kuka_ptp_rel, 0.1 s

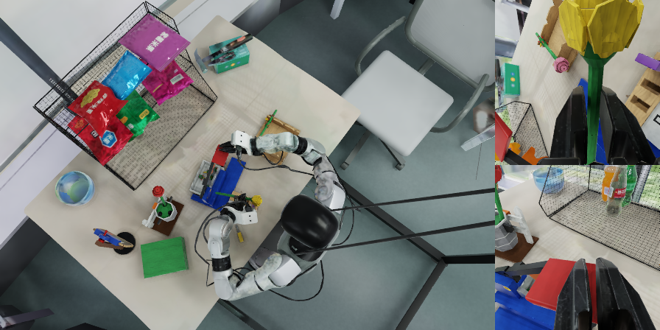R joints -54 -46 9 -11 66 58 -4, 395 -74 213, 78 54 -33, 57 -82 -1, 7. L joints -45 55 -26 -20 -7 -13 -64, 236 10 159, 7 -83 -56, -51 45 -73, 9. Camera 93 189 1331, 17 -23 -96, -80 -60 0

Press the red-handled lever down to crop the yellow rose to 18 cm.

R: PTP_REL {A1 0.02, A2 0.01, A3 -0.01, A4 -0.09, A5 0.10, A6 0.04, A7 -0.12}
R: GRIP(7.3)
L: PTP_REL {A1 3.88, A2 1.47, A3 3.03, A4 -1.32, A5 -1.63, A6 0.63, A7 2.41}
L: GRIP(0.0)
